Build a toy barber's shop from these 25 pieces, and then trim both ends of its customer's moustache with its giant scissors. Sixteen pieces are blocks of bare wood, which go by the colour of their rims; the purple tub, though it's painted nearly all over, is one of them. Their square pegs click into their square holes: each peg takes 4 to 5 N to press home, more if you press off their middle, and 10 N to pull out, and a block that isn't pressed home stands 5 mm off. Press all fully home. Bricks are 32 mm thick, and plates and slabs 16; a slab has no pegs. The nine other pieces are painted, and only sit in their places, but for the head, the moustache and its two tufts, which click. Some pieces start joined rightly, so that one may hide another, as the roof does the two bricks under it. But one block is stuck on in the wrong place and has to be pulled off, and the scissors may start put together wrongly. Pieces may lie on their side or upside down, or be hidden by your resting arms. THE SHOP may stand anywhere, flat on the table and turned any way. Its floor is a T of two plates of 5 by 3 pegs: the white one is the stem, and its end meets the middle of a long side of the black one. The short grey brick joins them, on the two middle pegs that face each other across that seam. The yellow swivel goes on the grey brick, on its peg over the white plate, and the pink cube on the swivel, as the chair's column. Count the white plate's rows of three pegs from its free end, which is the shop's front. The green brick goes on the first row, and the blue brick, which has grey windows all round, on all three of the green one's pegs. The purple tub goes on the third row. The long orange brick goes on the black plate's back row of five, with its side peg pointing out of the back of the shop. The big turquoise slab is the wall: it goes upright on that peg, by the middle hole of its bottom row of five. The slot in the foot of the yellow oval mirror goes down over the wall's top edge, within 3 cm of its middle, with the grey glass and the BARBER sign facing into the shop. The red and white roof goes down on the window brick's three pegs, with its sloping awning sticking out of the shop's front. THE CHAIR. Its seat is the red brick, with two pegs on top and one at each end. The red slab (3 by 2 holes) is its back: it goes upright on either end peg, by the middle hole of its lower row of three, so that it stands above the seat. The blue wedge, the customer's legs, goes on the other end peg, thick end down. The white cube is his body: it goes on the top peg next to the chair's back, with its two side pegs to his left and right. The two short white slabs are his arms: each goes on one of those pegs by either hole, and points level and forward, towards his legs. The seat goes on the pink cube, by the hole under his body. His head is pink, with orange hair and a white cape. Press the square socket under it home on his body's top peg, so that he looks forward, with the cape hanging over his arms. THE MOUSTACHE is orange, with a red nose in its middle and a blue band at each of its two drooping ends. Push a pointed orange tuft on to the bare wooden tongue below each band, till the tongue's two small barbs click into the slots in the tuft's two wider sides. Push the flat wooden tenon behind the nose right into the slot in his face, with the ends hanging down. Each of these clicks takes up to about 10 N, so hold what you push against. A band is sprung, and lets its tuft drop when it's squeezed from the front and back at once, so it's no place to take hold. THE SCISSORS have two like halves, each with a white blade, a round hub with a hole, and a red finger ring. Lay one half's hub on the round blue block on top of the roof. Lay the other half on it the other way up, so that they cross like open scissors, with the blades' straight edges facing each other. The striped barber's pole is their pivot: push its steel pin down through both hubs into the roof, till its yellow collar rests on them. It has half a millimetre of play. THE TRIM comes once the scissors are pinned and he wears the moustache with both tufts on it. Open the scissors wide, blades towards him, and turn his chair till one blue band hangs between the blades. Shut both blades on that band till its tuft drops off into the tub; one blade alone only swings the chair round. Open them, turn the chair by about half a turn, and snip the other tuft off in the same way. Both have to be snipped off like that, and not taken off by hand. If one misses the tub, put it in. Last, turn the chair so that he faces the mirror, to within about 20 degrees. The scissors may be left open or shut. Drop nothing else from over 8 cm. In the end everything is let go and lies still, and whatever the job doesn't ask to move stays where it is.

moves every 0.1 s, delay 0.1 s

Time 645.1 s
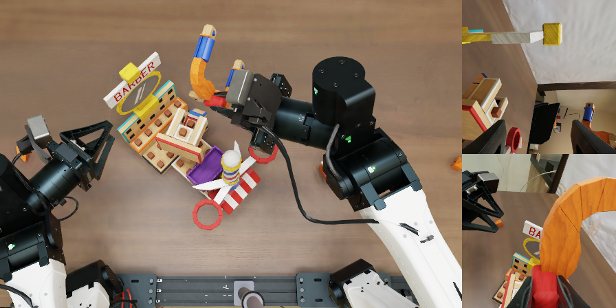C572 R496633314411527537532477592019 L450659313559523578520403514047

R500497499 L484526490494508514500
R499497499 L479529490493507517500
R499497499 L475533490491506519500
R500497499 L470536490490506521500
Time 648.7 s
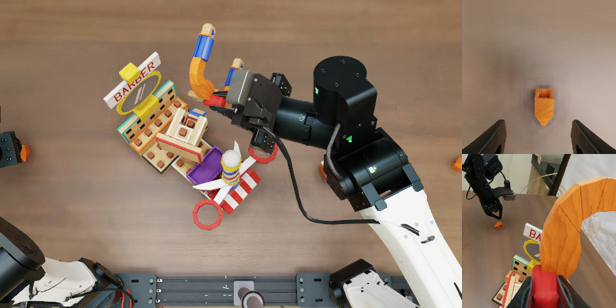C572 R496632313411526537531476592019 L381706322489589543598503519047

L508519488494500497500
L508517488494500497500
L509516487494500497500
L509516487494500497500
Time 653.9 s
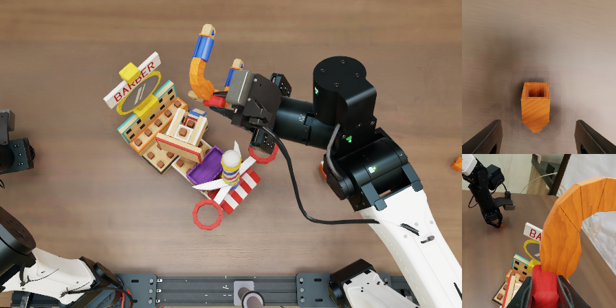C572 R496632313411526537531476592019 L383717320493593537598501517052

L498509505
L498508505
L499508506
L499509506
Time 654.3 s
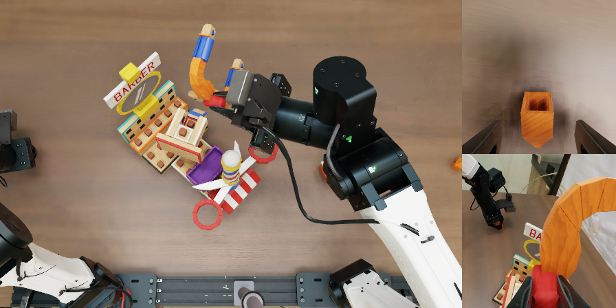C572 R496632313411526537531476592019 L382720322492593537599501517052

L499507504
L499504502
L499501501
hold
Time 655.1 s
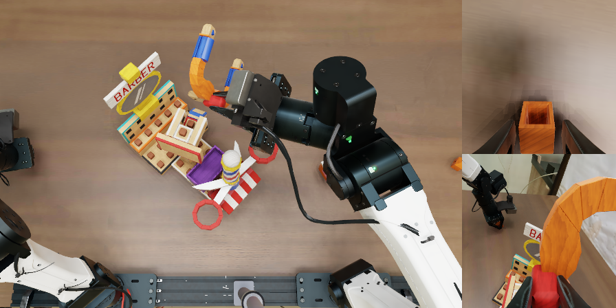C572 R496632313411526537531476592019 L382722323492592537599502517027

L500501500500499499487
L499501500500499499488
L500501500500499499488
hold
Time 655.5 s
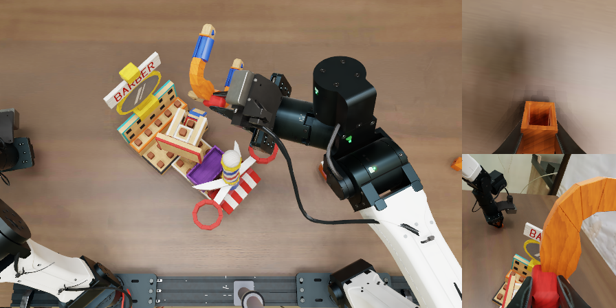C572 R496632313411526537531476592019 L382722323492592537599502517019

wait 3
R502499498501500496490 L500486500
R504498497502500493490 L500471500500500500490
R506497496503501491490 L500463500
R508496498505502488490 L499455513506504504490
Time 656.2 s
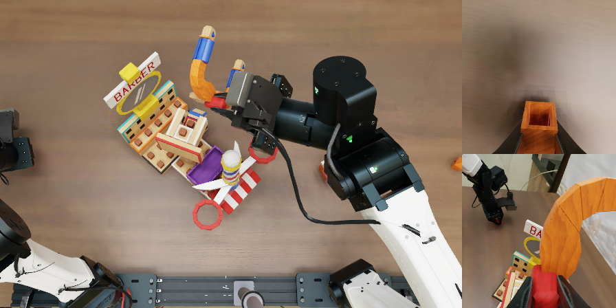C572 R496632313412529537530475592019 L382720323493593535598500517019

R509500499505502486490 L500452524511508506490
R508502500504502485490 L501457529513510507490
R509505501505502482490 L505460536515513508490
R511507502505503480490 L506461541518516510490
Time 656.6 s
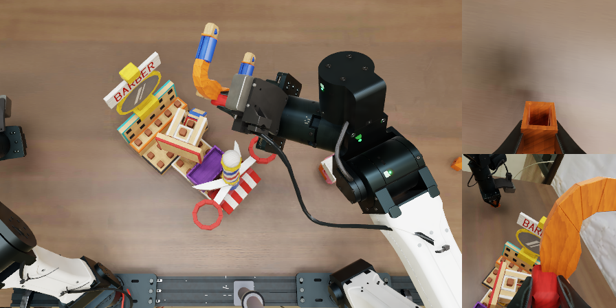C572 R499629313415534540529466589019 L382712327492591540599502514019

R510508501504503482490 L504464537517514510490
R512508500504503481490 L503459540519515512490
R513509500505503480490 L503454543521516513490
R511508501504503482490 L502456540519514512490
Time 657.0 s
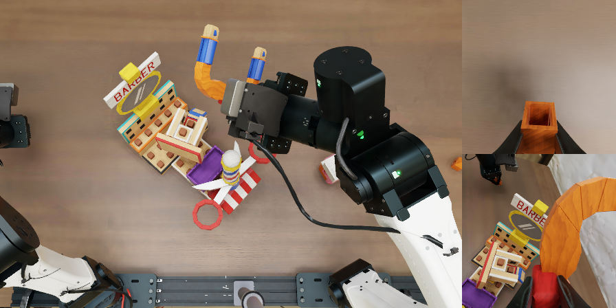C572 R501629313422543545525456586019 L385708335493587550600506503019

R512507501505503481490 L505452542521515513490
R514507502506504479490 L507449543522516514490
R512506502505503482490 L507453536519514512490
R514506502505503481490 L510449537520515513490
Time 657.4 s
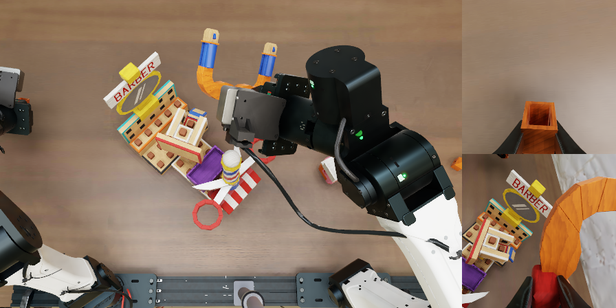C572 R504629313432553551519445582019 L388702345495578562599514491019

R516506502506504479490 L511446539522516514490
R512505502504503482490 L509450532519513513490
R514504502505504481490 L512447534521515514490
R516504503506504479490 L514443534522515514490
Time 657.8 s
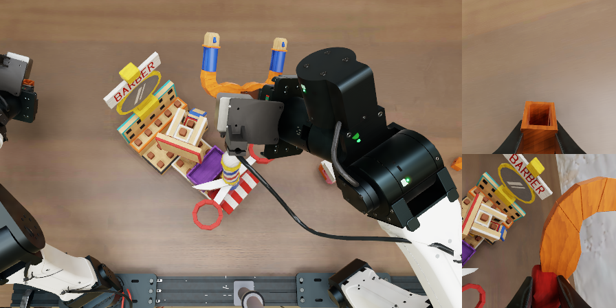C572 R507629313442560556511438577019 L392696353497570571596523481019

R514504502505503482490 L512446530520513513490
R515504503506504481490 L516443530521514514490
R517503503507505479490 L518440531523515515490
R513502503505504482490 L515444526521513513490
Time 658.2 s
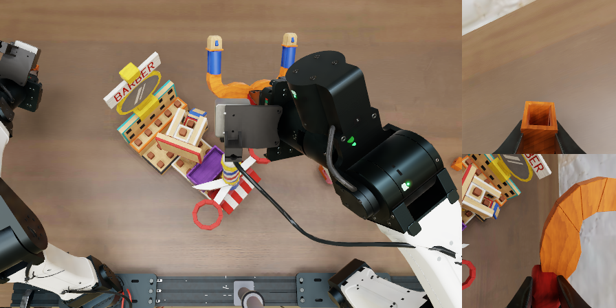C572 R511629313454564562502432573019 L396690360501562579591532474019

R515501503506504481490 L519440526522514513490
R518502504507505479490 L521437526523515514490
R515502503505504482490 L518441522521513513490
R516500504506504481490 L522438522523514514490
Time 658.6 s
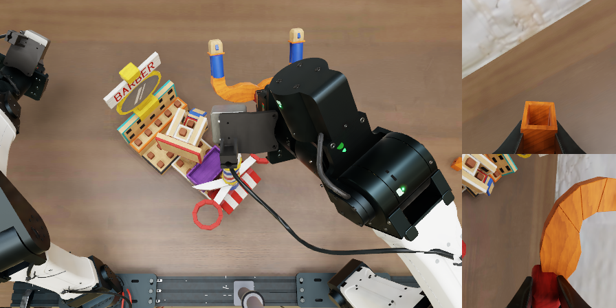C572 R513629314465566567493427568019 L402684366507552585585542468019

R517500505508505479490 L524436521524515515490
R514500504507504482490 L520441517521512513490
R515500504507505481490 L524437516523513514490
R517499506508506479490 L526434515524514515490
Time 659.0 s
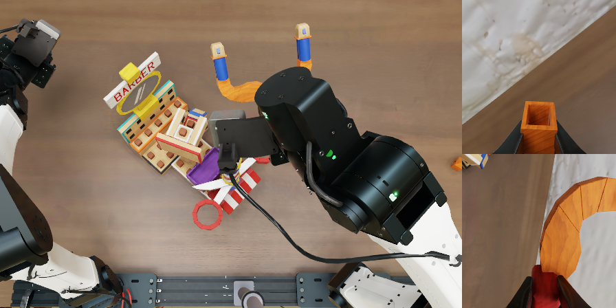C572 R516628314477565572483424563019 L408677371513542590577553464019

R514500505506505482490 L523440512522512513490
R515500505507505481490 L527436511524513513490
R517500506508506479490 L529434510525513514490
R514501504506505481490 L524439508522511513490
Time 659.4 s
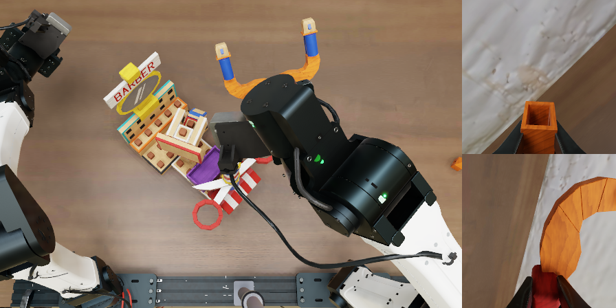C572 R519628315488562577474423558019 L414670375520532593569563463019

R514502504506505481490 L528436506524512514490
R514501505507505480490 L530433504526513514490
R512502504505505483490 L525439502523511512490
R511499504505505484490 L529436501524512513490
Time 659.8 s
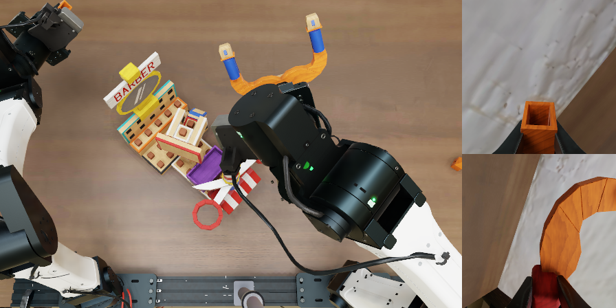C572 R521627316498558581466423554019 L421663378527523594561571465019

R511497505506505484490 L531433499526512514490
R509498504504504486490 L526439498523510512490
R506496506502503489490 L530438495525511513490
R502494509501503492490 L532436493526511513490
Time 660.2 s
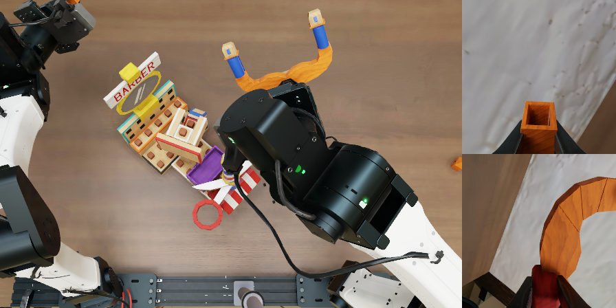C572 R523626317505554584459424551019 L429655379536513593551580469019

R501494508500503493490 L527441492524509512490
R503495505501503494490 L530438490525510512490
R506498501500502494490 L532436487527510513490
R507499500500502495490 L526442488524508511490
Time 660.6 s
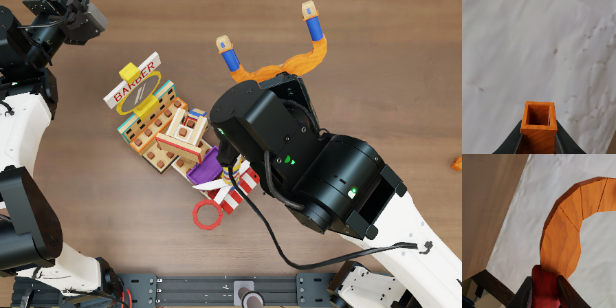C572 R521625319507553585458425551019 L437649380543504590542587476019

R507499500500502495490 L530440485526509511490
R507499500500502495490 L531438483527510512490
R507499500500502495490 L525444484524508510490
R507499500500502495490 L528443480526509511490
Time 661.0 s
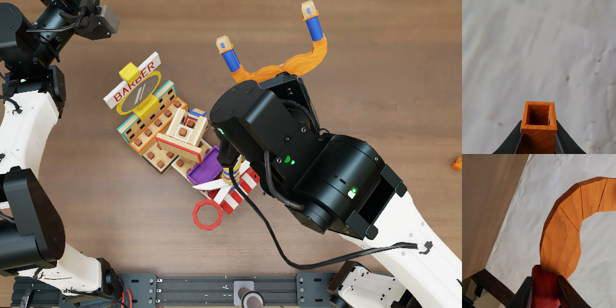C572 R522625319507553585457425550019 L446640378553493585533594487019

R507499500500502496490 L531443478528509511490
R507499500500503496490 L525449479524507509490
R507499500500503496490 L529446476526508510490
R507499500500503496490 L529445474528508510490
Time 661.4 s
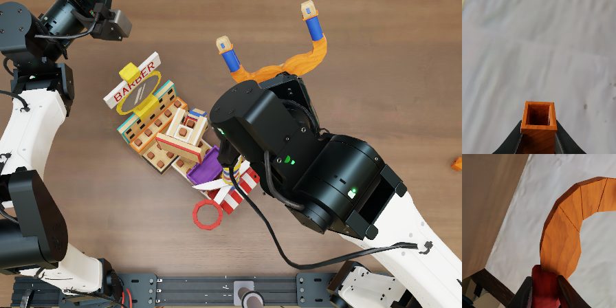C572 R522625319507553585457425550019 L453634376561486578526597497019

R506498500500503496490 L523449476524506509490
R506498501500503496490 L527448473526507509490
R505499501500502497490 L528448470528507509490
R504500501500502497490 L533447465531508510490
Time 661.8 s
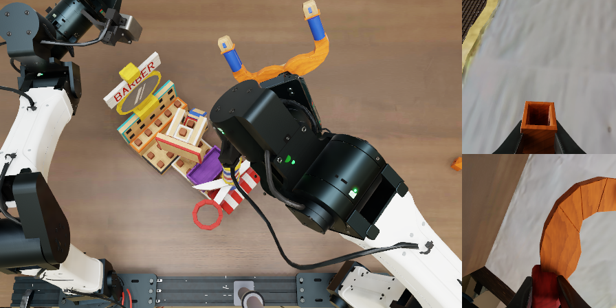C572 R522624318508553584456426551019 L461627372569478569519597512019

R504501501500502497490 L535446461533509510490
R504501501500502497490 L534447458533509510490
R504501501500502497490 L532447457534508510490
R504501501500502497490 L530451456534507509490
